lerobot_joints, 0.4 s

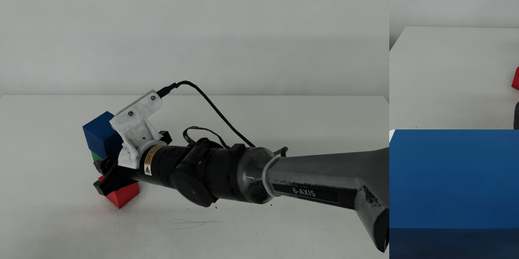R joints 49 123 -83 -8 -8 7, 386 158 101, 56 66 -51, 76 -65 0, 48. L joints 3 0 1 -2 18 0, 178 310 154, 96 8 -26, 8 -100 -1, 89. Camera 14 30 525, 72 -2 -69, -1 -100 2
{"right_j1.pos": 48.9, "right_j2.pos": 123.4, "right_j3.pos": -82.8, "right_j4.pos": -7.5, "right_j5.pos": -7.6, "right_j6.pos": 6.8, "right_grip.pos": 54, "left_j1.pos": 2.7, "left_j2.pos": 0.3, "left_j3.pos": 1.2, "left_j4.pos": -2.3, "left_j5.pos": 18.1, "left_j6.pos": 0.0, "left_grip.pos": 100}

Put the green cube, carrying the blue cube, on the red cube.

{"right_j1.pos": 48.9, "right_j2.pos": 125.6, "right_j3.pos": -81.9, "right_j4.pos": -6.8, "right_j5.pos": -10.5, "right_j6.pos": 6.6, "right_grip.pos": 5, "left_j1.pos": 2.7, "left_j2.pos": 0.3, "left_j3.pos": 1.2, "left_j4.pos": -2.3, "left_j5.pos": 18.1, "left_j6.pos": 0.0, "left_grip.pos": 100}
